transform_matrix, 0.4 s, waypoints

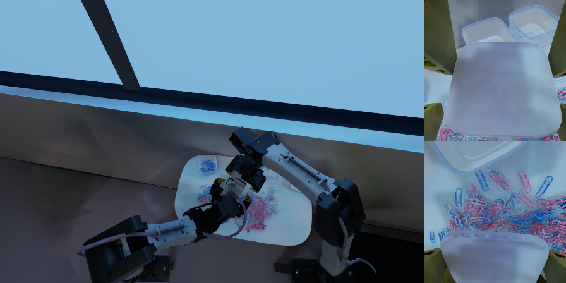R 293 -44 93, -10 15 -98, -56 -82 -7, 79. L 259 -16 82, 71 -46 -53, -55 -84 -2, 88. Camera 27 55 898, 46 2 -89, 2 -100 -1
right matrix: 0.820 -0.563 -0.104 0.293 -0.547 -0.824 0.150 -0.044 -0.170 -0.066 -0.983 0.093; gripper: 0.079
left matrix: 0.434 -0.549 0.714 0.259 -0.304 -0.835 -0.458 -0.016 0.848 -0.018 -0.530 0.082; gripper: 0.088

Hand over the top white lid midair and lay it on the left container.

right matrix: 0.820 -0.563 -0.103 0.293 -0.547 -0.823 0.151 -0.044 -0.170 -0.067 -0.983 0.094; gripper: 0.076
left matrix: 0.411 -0.555 0.723 0.268 -0.281 -0.832 -0.479 -0.025 0.867 -0.007 -0.498 0.096; gripper: 0.077
